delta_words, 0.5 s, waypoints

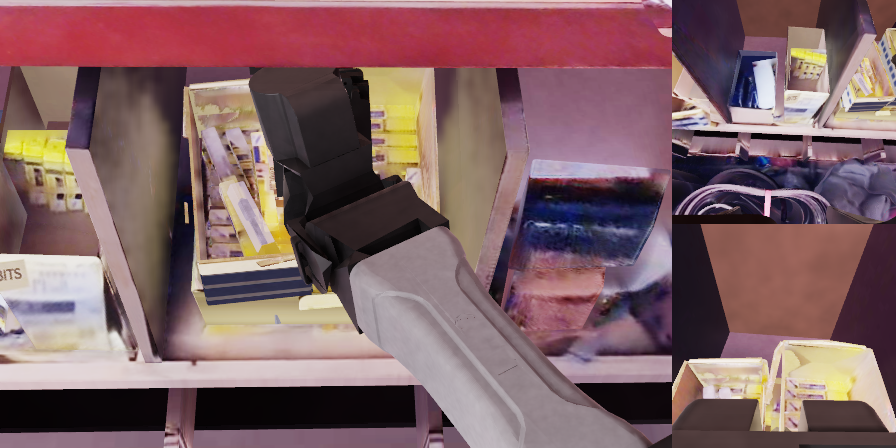R -6 660 496, -4 45 89, 100 -4 7, 3. L -258 516 163, -5 69 73, 100 0 7, 73. Camera 829, 1 84 54, 100 -1 0

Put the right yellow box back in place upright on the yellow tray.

R right 3 down 23 near 3 tipnear 3 tipleft 1 close 3 L right 0 tipaway 0 open 1
